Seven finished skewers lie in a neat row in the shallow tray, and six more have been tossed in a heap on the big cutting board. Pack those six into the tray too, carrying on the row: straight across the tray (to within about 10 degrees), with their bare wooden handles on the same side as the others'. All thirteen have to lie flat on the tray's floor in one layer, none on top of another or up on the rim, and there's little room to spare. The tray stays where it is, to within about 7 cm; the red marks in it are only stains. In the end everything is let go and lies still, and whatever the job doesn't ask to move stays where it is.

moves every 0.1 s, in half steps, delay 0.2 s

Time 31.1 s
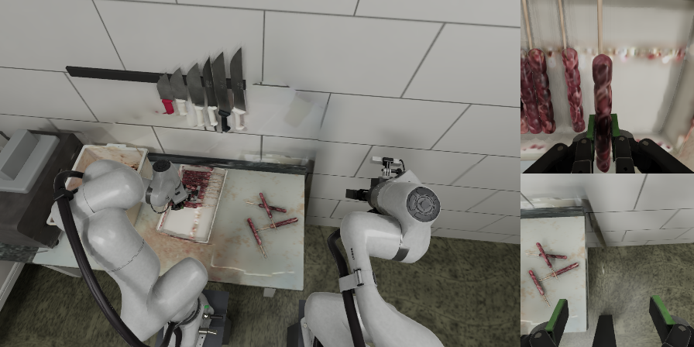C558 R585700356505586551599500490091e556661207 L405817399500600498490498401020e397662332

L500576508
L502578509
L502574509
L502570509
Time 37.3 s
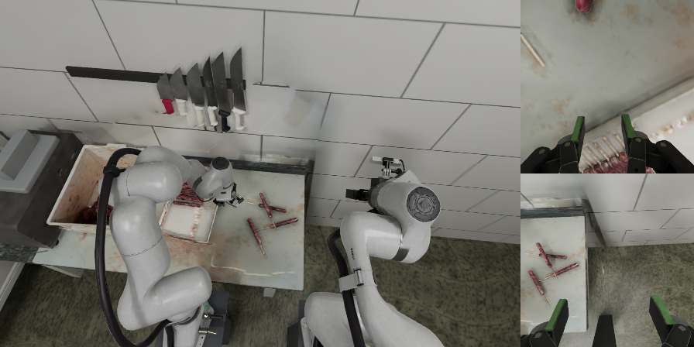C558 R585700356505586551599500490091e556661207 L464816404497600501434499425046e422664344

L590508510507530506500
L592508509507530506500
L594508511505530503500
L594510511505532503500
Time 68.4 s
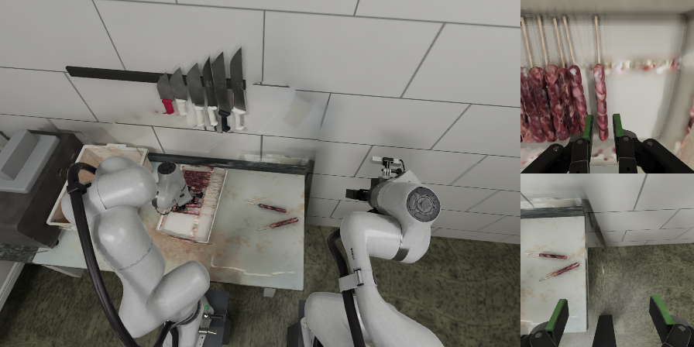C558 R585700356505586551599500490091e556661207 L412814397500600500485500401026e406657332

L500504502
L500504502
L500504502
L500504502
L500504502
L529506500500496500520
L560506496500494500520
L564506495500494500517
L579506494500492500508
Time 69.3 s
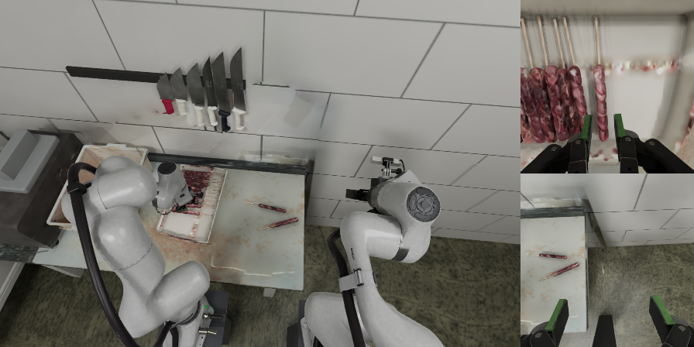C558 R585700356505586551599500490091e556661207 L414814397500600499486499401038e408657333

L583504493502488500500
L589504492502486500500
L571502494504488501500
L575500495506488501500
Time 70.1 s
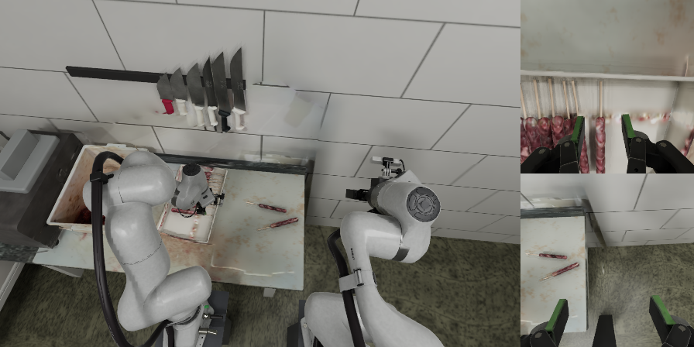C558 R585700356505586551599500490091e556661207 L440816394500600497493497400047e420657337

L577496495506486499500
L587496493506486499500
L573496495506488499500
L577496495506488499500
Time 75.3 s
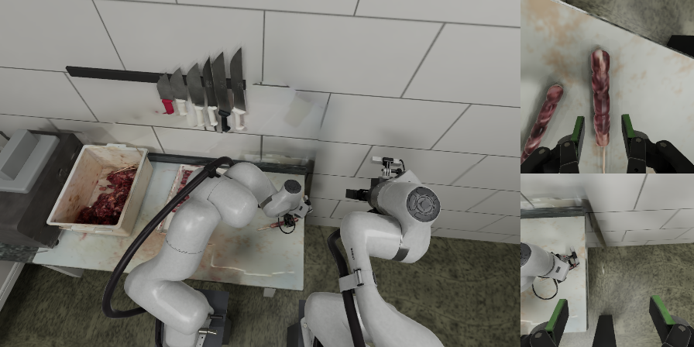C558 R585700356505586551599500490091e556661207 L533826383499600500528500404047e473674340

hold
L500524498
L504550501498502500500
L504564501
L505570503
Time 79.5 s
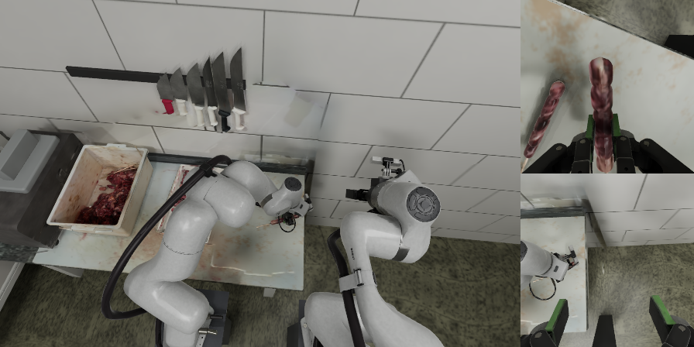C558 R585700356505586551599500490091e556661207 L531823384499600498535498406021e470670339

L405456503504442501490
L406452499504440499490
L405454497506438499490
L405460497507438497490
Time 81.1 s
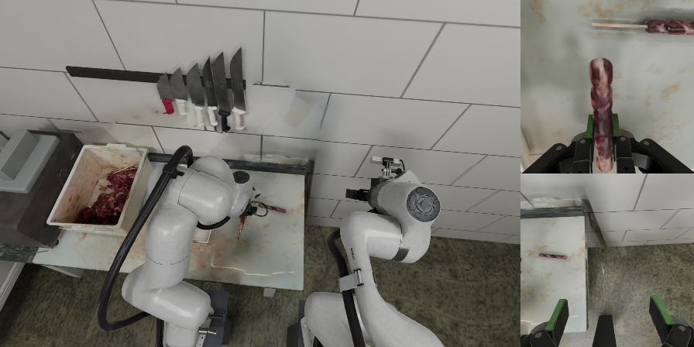C558 R585700356505586551599500490091e556661207 L477818386499600495600501493021e454656335

L409480504508438500490
L410480502508438500490
L410480502508438500490
L412480502508440500490
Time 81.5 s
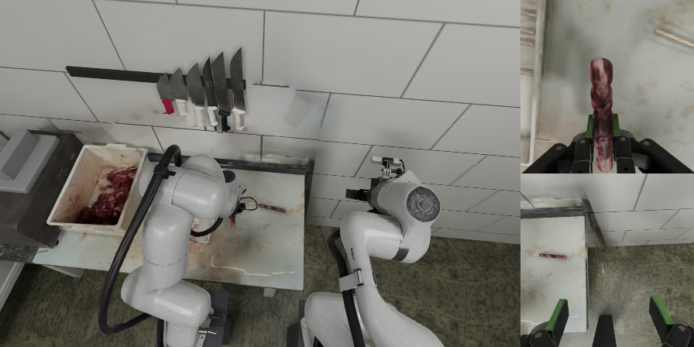C558 R585700356505586551599500490091e556661207 L463818386500600495597501523021e450655335

L411478504508440500490
L411478504506440499490
L411478506506438501490
L409480506508438502490
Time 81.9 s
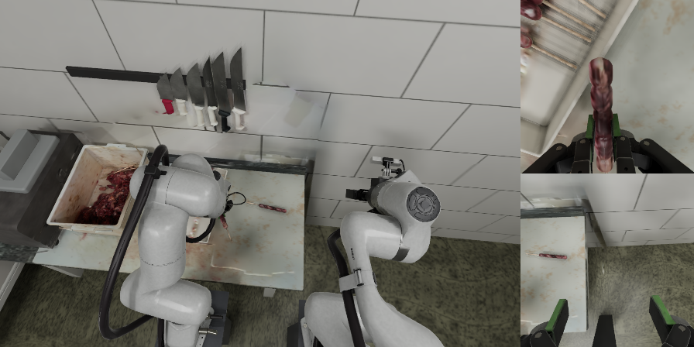C558 R585700356505586551599500490091e556661207 L452818386501600495589501546021e445654335

L409480504508438502490
L411480504508440502490
L409480504506440501490
L409480506506440501490
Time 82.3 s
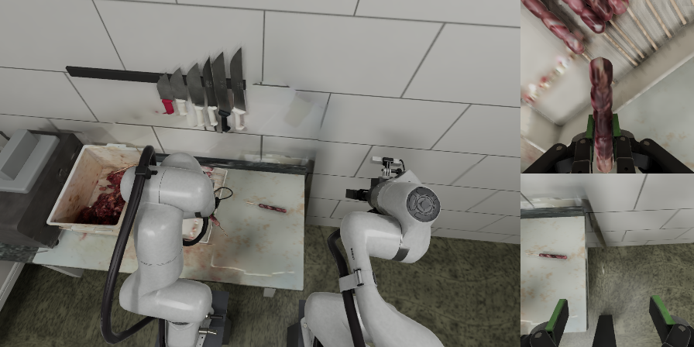C558 R585700356505586551599500490091e556661207 L437817387502600496569502573021e440654336

L409480506505438503490
L409480508505438503490
L410484510505438503490
L412486512506440501490
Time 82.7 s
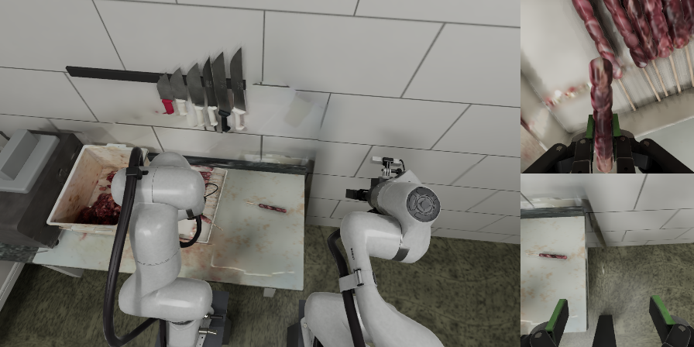C558 R585700356505586551599500490091e556661207 L423817386502600497545502589021e435654336

L409494514504446501490
L407504514504452501490
L424522513502466502490
L440538512502478502490
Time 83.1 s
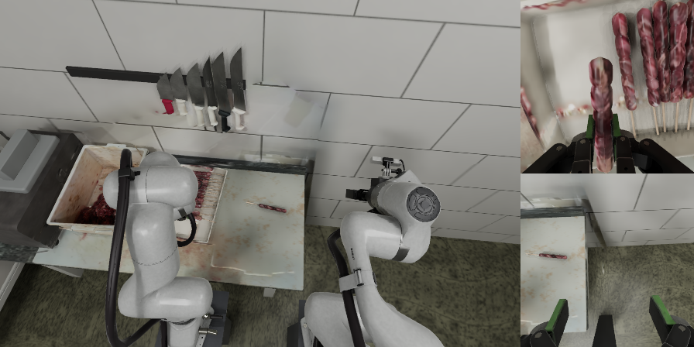C558 R585700356505586551599500490091e556661207 L410817387502600499522500598021e430655337

L465552513500486502490
L481558514502492502490
L490564516504494503490
L490566518505496503490
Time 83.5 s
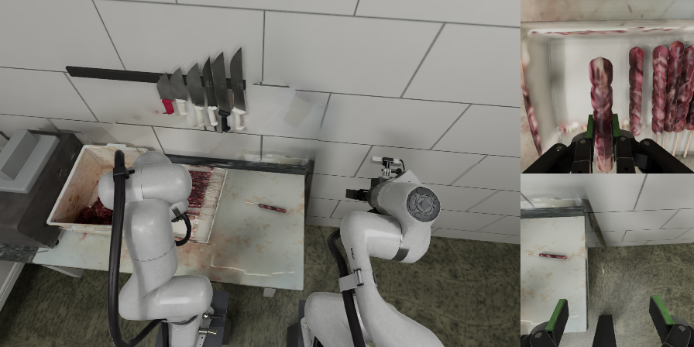C558 R585700356505586551599500490091e556661207 L406823386503600497515502599021e426659341

L488564518505498503490
L486560518505498503490
L484542517505498503490
L484524517507500504490
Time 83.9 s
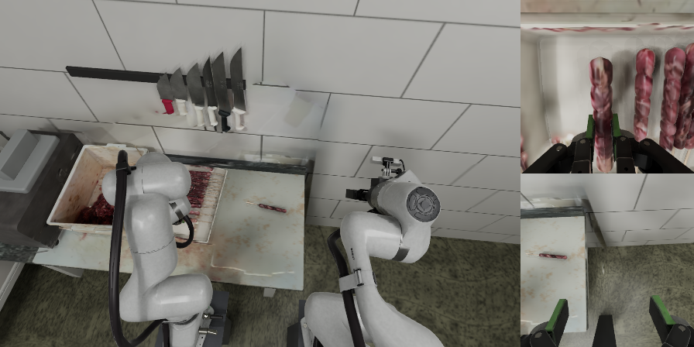C558 R585700356505586551599500490091e556661207 L406831386504600497515503599021e424665345

L488510528507500504490
L490502537507500506490
L491500543507500506490
L495500542505498505490
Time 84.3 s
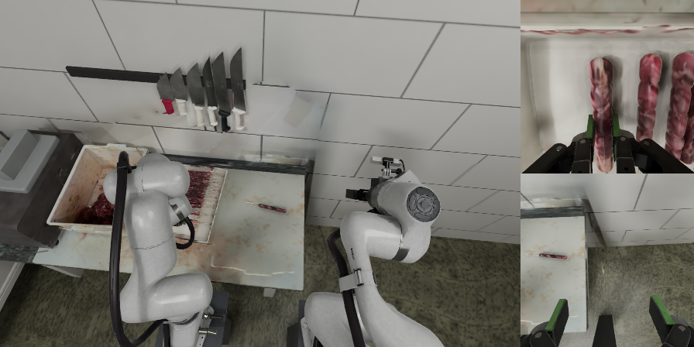C558 R585700356505586551599500490091e556661207 L406834387504600497515502599021e423668348

L494502531
L492502521
L489502512
L488502510
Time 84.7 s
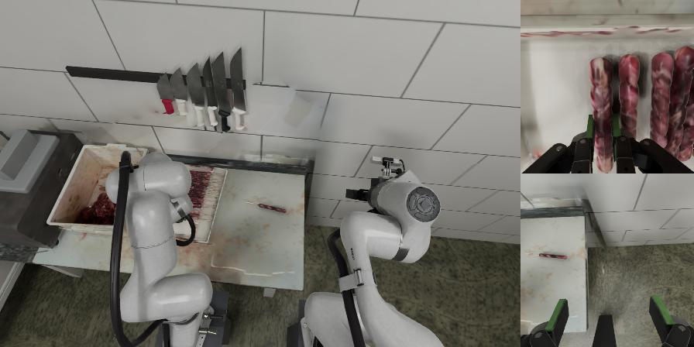C558 R585700356505586551599500490091e556661207 L407834391503600499516500599021e424669348

L488502508502496502514
L492504509502496502508
L495502505500498502508
L497502504
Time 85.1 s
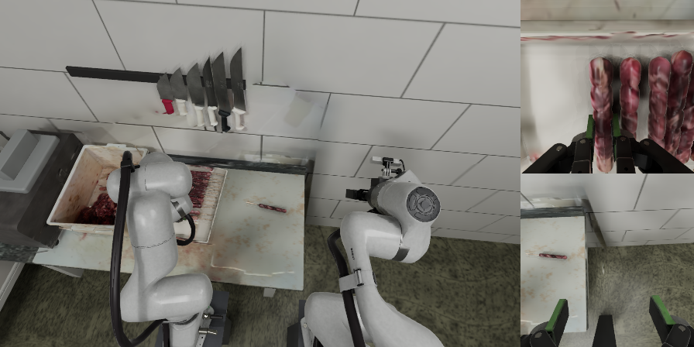C558 R585700356505586551599500490091e556661207 L406834392502600499515500599028e424669349

L500480502
L500458500
L500426498
L503396496
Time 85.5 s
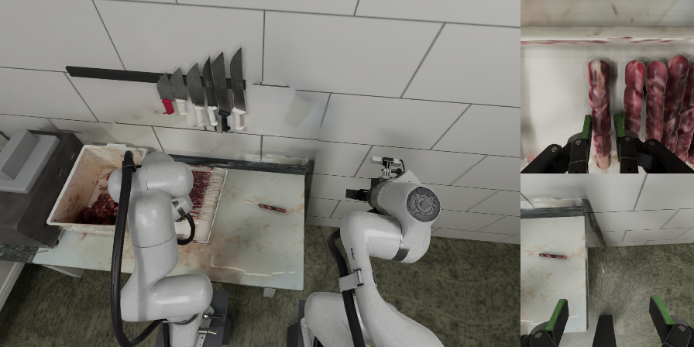C558 R585700356505586551599500490091e556661207 L405834393501600499514500599029e425668348

L506384493
L510382484
L509412475
L508444471
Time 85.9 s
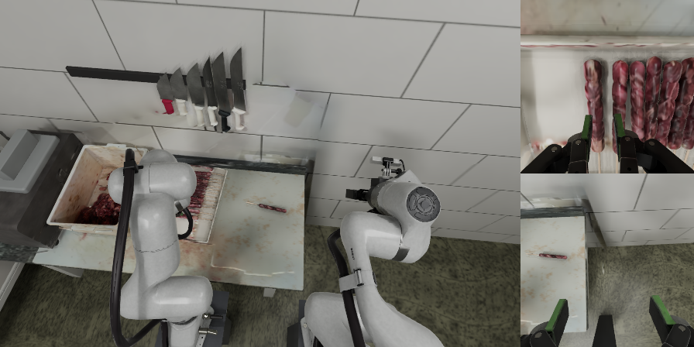C558 R585700356505586551599500490091e556661207 L404822396501600500514500599029e429662344

L506470469
L502484470
L501488474
L500486480
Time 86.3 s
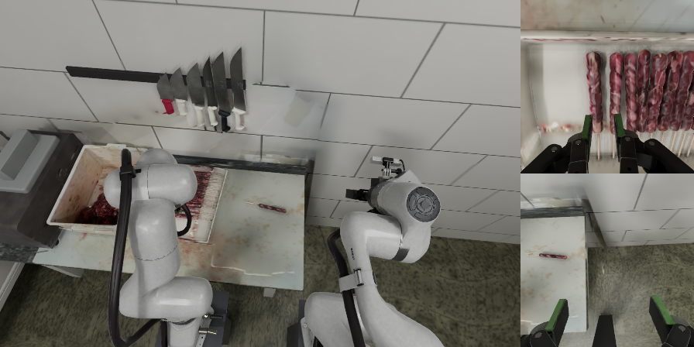C558 R585700356505586551599500490091e556661207 L405816395502600500513499599029e430657339

L501486484
L502486490
L501490494
L500494498
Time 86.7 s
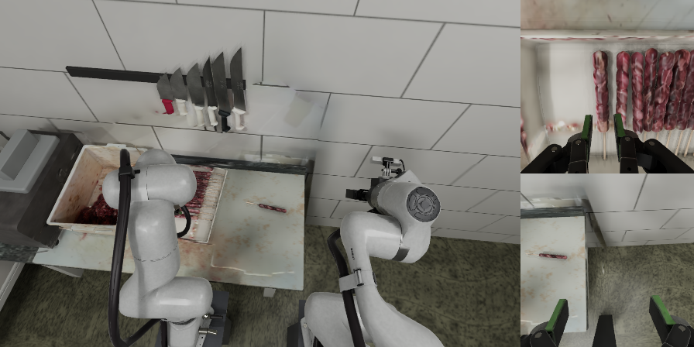C558 R585700356505586551599500490091e556661207 L405815393501600499514501599029e430656338

hold
hold
L498504502
L498504502
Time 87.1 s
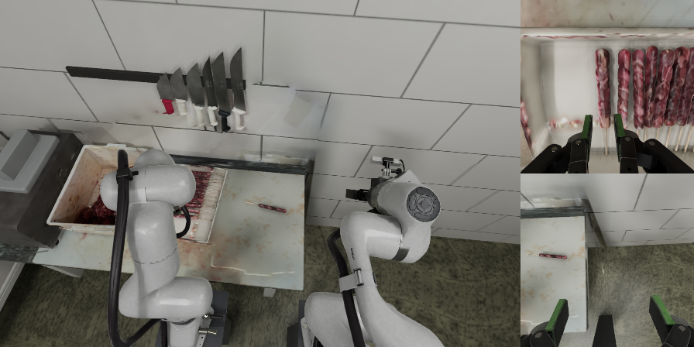C558 R585700356505586551599500490091e556661207 L405814392501600499514501599029e430654337

L498504502
L500504502
L500504502
L500504502
L500504502
L522506504500516500517
L542506507500534500517
L560506508500548498514
L568506508502554498505
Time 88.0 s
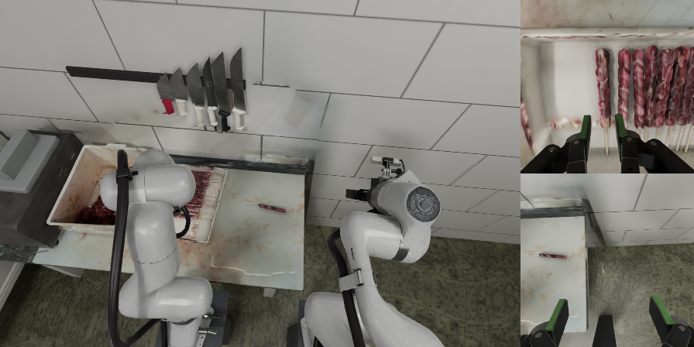C558 R585700356505586551599500490091e556661207 L407814393501600499519501598041e431654337

L568506506502556500500
L566504506502558500500
L564504507504560501500
L566502507504560501500
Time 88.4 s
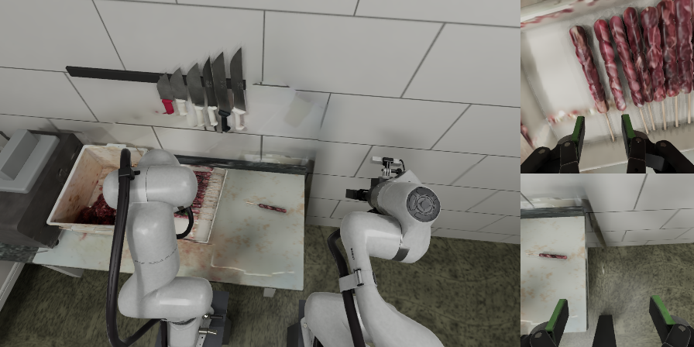C558 R585700356505586551599500490091e556661207 L417815394502600497544501590046e432655337

L566502507504560501500
L566502507504560501500
L566502507504560501500
L565504509504560501500
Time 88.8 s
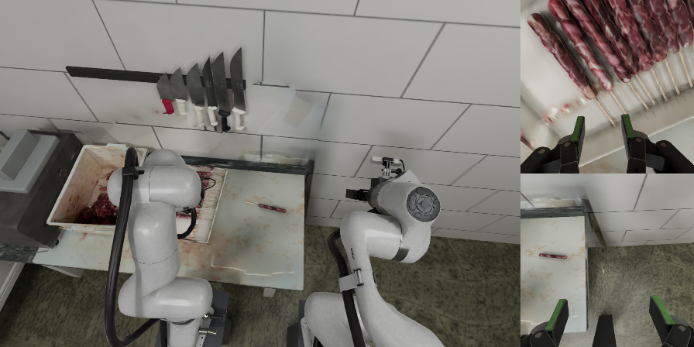C558 R585700356505586551599500490091e556661207 L428815394502600496570501571046e435655337

L567504510504560501500
L569504512504560501500
L569504514504560499500
L570504517504560499500
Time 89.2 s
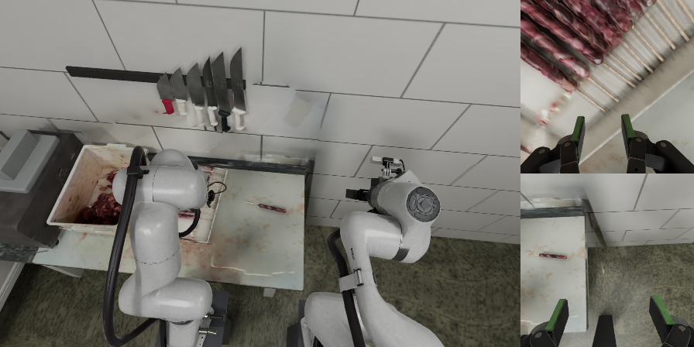C558 R585700356505586551599500490091e556661207 L438815394501600496588501548046e438655337

L570506518504560499500
L570508518504560499500
L572510519502560498500
L572512517502560498500
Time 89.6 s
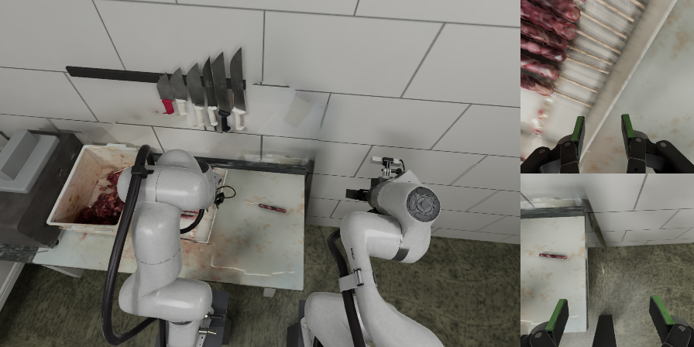C558 R585700356505586551599500490091e556661207 L447815395500600497598500521046e440655337

L572514517502560500500
L572514517500560500500
L574514515500560500500
L574514515498560500500
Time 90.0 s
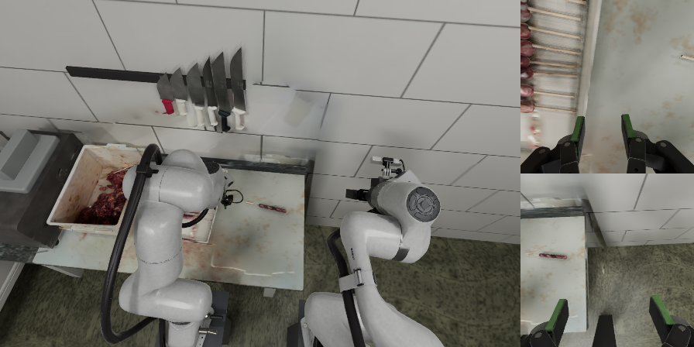C558 R585700356505586551599500490091e556661207 L457815397499600498600500493046e443656337

L574514515498560500500
L574514515498560500500
L574514515498560500500
L577516514498560500500
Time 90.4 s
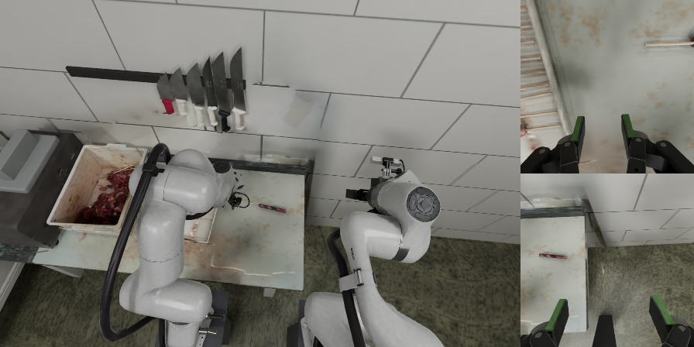C558 R585700356505586551599500490091e556661207 L467815398499600498594500465046e446657338

L577516514498560500500
L577516514498560500500
L577516514498560500500
L579516514498560500500
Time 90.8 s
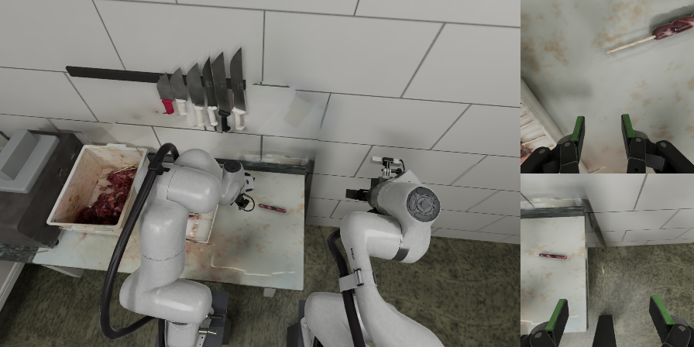C558 R585700356505586551599500490091e556661207 L477816399498600498580501440046e448659339

L579516512498560500500
L579518512498560500500
L579518512498560500500
L579518512498560500500
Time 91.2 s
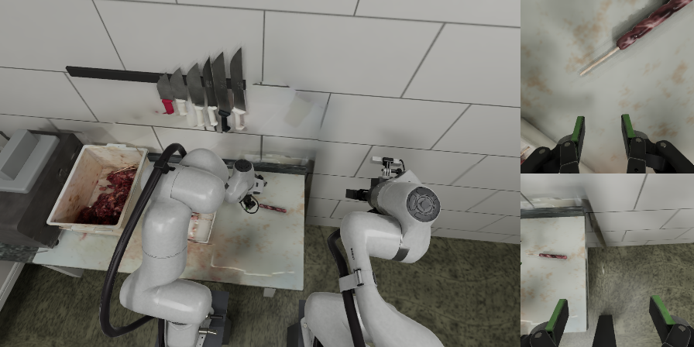C558 R585700356505586551599500490091e556661207 L485816400497600499562501422046e450660340

L582518511498560500500
L582518511498560500500
L583518511498560500500
L583520511498562500500
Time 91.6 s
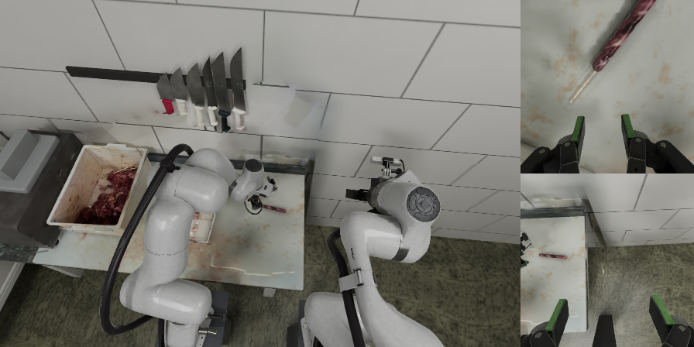C558 R585700356505586551599500490091e556661207 L495816401497600500538501407046e452663342

L584522509498562500500
L584524509496560499500
L582528509496560499500
L576532508496556499500
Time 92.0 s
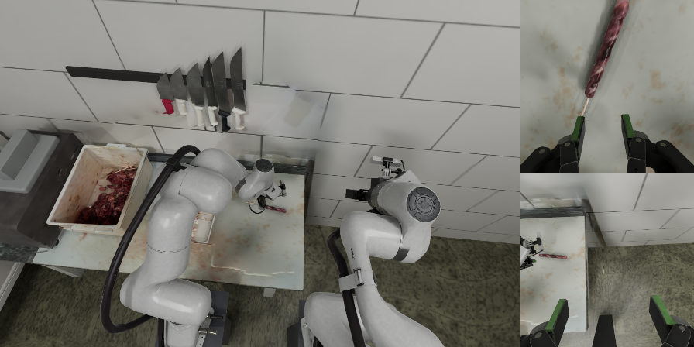C558 R585700356505586551599500490091e556661207 L506817402496600501506501400046e455667344

L562532507498544500500
L550536504498532500500
L542538503498522500500
L536538501496518499500
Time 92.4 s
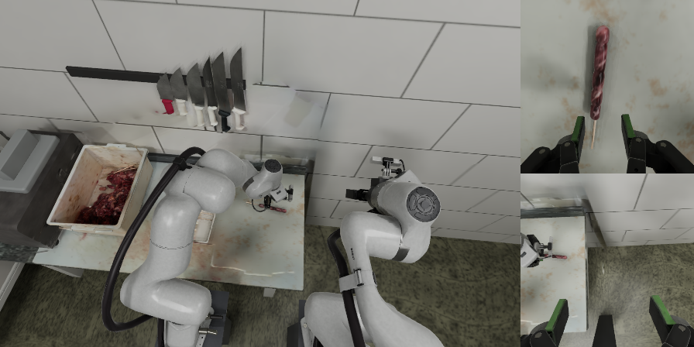C558 R585700356505586551599500490091e556661207 L512819403496600501488501401046e457670346

L535538501496514499500
L533536501498512500500
L533534501498512500500
L531532498498512500500
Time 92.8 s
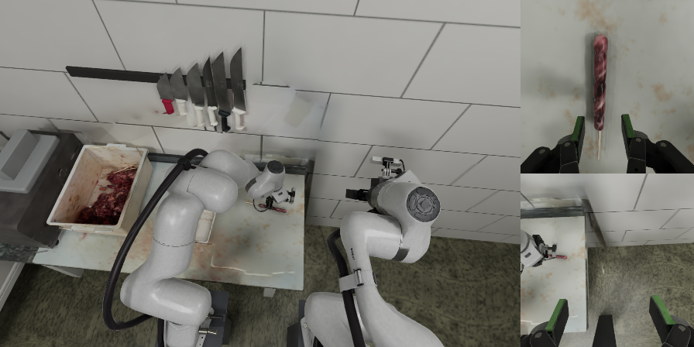C558 R585700356505586551599500490091e556661207 L514822404497600501483501401046e458673347

L529530498498512500500
L525526499498510500500
L523522499498508500500
L521518498498508500500
